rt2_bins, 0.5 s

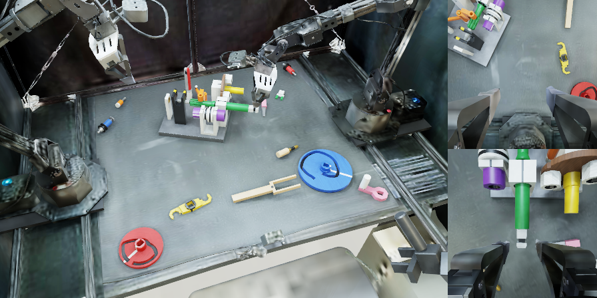R 90 -113 127, 11 24 -97, 90 -43 -1, 34. L 18 239 352, -1 -38 -92, -100 0 1, 50. Camera -712 228 864, 64 -19 -74, -29 -96 0

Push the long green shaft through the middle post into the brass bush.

0 130 131 116 128 128 128 111 128 128 128 128 128 128 46
